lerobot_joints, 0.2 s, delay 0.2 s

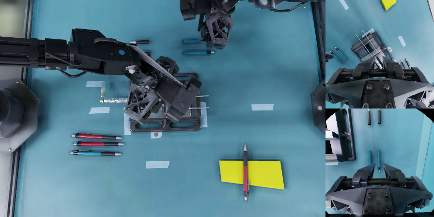R joints -35 17 20 18 38 -48, 218 -84 50, -1 34 -94, 100 0 -1, 26. L joints 6 12 13 -15 52 46, 5 27 108, -18 -24 -95, -84 54 2, 21. Camera -156 1 782, 22 3 -98, -1 -100 -4
{"right_j1.pos": -35.0, "right_j2.pos": 17.1, "right_j3.pos": 20.0, "right_j4.pos": 18.4, "right_j5.pos": 38.4, "right_j6.pos": -48.2, "right_grip.pos": 37, "left_j1.pos": 6.4, "left_j2.pos": 12.1, "left_j3.pos": 12.6, "left_j4.pos": -15.0, "left_j5.pos": 51.8, "left_j6.pos": 46.0, "left_grip.pos": 30}

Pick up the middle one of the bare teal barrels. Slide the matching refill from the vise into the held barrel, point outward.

{"right_j1.pos": -35.0, "right_j2.pos": 17.1, "right_j3.pos": 20.0, "right_j4.pos": 18.4, "right_j5.pos": 38.4, "right_j6.pos": -48.2, "right_grip.pos": 38, "left_j1.pos": 5.8, "left_j2.pos": 15.0, "left_j3.pos": 8.9, "left_j4.pos": -6.0, "left_j5.pos": 45.9, "left_j6.pos": 15.2, "left_grip.pos": 32}
